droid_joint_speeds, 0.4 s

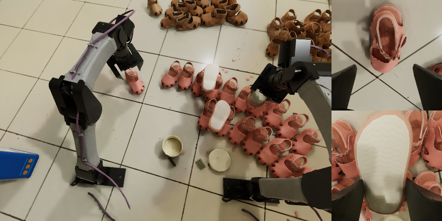R joints 1 95 83 -55 11 30, 361 -319 148, 38 -18 -91, -52 -85 -5, 57. L joints -10 131 125 -74 -11 -48, 457 233 101, 20 16 -97, 62 -79 -1, 86. Camera 58 3 722, 34 7 -94, 9 -100 -4

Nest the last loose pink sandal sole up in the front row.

[0.00, 0.02, -0.13, 0.15, 0.04, -0.03, 0.81, 0.02, 0.11, 0.12, 0.03, 0.02, 0.12, 0.00]
